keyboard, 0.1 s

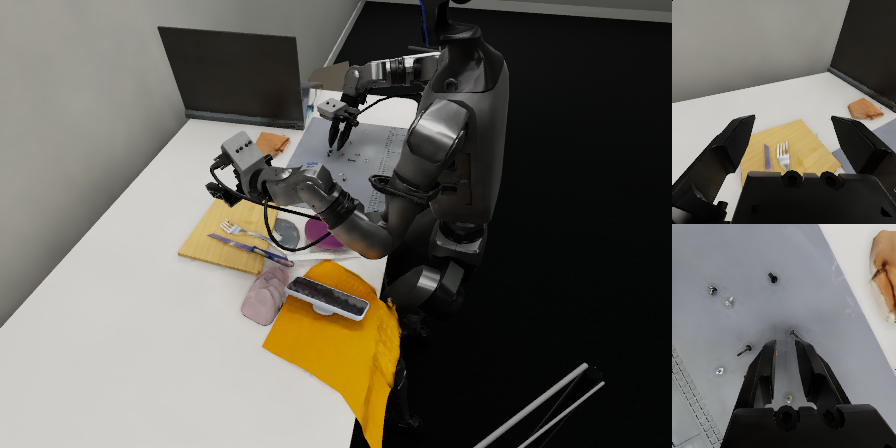R -2 636 953, -32 87 -38, -76 1 65, 20. L -204 505 657, -72 31 62, 63 -6 77, 82. Camera 670, 0 69 72, 100 0 0

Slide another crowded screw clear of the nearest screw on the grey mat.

R> a4 f1 q1
